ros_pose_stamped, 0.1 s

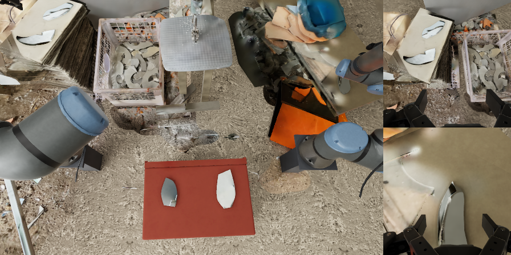R 470 -866 -339, 43 -10 -90, -23 -97 0, 88. L 371 615 111, 47 1 -89, 0 -100 -1, 88. Camera -257 13 656, 36 -1 -93, 1 -100 1
right_pose: {position: {x: 0.4700, y: -0.8659, z: -0.3387}, orientation: {x: 0.968, y: -0.111, z: 0.223, w: 0.025}}
right_gripper: {position: 0.0876}
left_pose: {position: {x: 0.3707, y: 0.6152, z: 0.1110}, orientation: {x: -0.971, y: 0.001, z: -0.240, w: 0.004}}
left_gripper: {position: 0.0876}

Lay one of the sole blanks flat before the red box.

right_pose: {position: {x: 0.4705, y: -0.8656, z: -0.3546}, orientation: {x: 0.968, y: -0.112, z: 0.223, w: 0.025}}
